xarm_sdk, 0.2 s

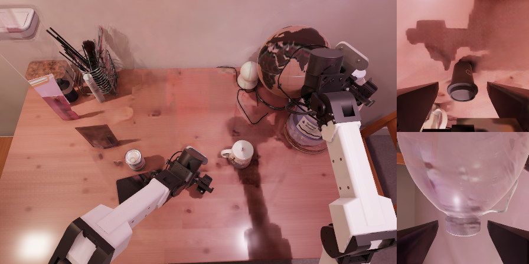R 549 -398 365, 53 -80 -27, 83 56 -2, 67. L 396 4 35, 39 -28 -88, 59 81 0, 62. Camera 150 6 865, 43 -2 -90, -2 -100 1
right.set_servo_cartesian([548.9, -397.5, 365.1, -176.0, 74.3, 127.7])
right.set_gripper_position(645)
left.set_servo_cartesian([396.3, 4.2, 34.8, 179.9, 28.5, 143.6])
left.set_gripper_position(599)

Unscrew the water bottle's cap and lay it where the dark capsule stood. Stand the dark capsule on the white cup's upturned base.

right.set_servo_cartesian([549.0, -397.5, 365.1, -176.0, 74.3, 127.7])
right.set_gripper_position(259)
left.set_servo_cartesian([396.4, 5.0, 33.8, 179.9, 28.6, 143.2])
left.set_gripper_position(211)
